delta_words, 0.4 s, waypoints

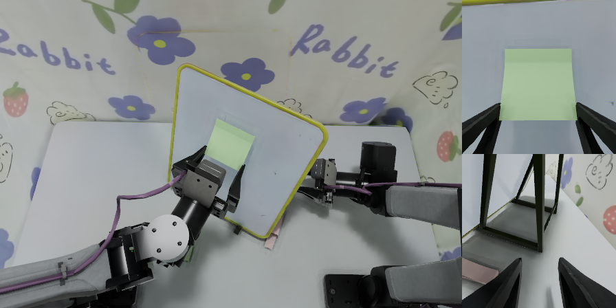R 149 643 194, -93 32 20, 18 -10 98, 37. L -21 480 180, 46 10 88, 89 4 -46, 75. Camera 710, -1 93 38, 100 1 0

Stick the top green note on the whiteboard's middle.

R right 0 close 1 L right 6 up 15 away 1 tipaway 1 cw 2 tipright 2 close 1
